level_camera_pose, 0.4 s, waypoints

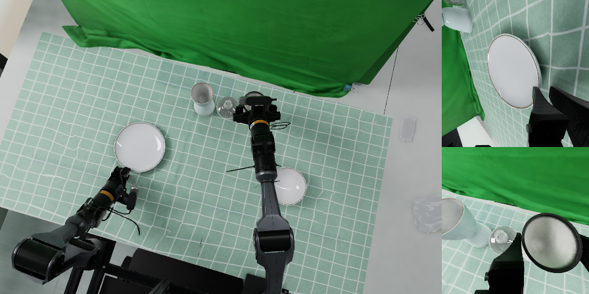R 107 1158 361, -3 67 74, 100 0 4, 75. L -322 1268 151, 25 72 65, -27 69 -67, 20. Camera 1299, 0 98 19, 100 0 0
R527789340497567574600500504075 L420817288525572565473569433020

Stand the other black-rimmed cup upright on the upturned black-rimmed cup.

R527791340498568573600499504034 L422819292526571566473571435020
